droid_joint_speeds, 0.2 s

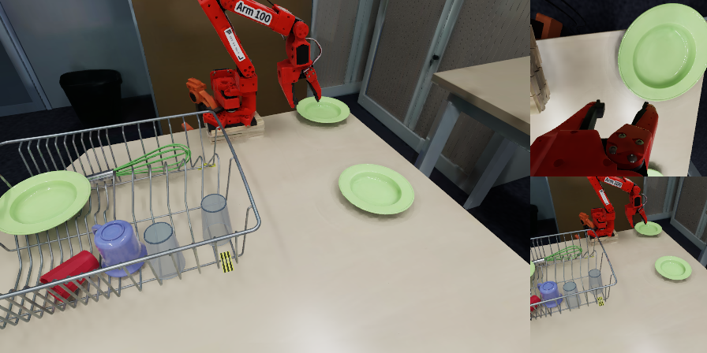R joints -90 -28 52 60 1, 0 160 67, 1 11 -99, 2 99 11, 39. Camera 562 -98 382, -72 22 -66, 28 96 1

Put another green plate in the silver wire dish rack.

[-0.23, 0.20, -0.04, -0.17, 0.01, 0.63]
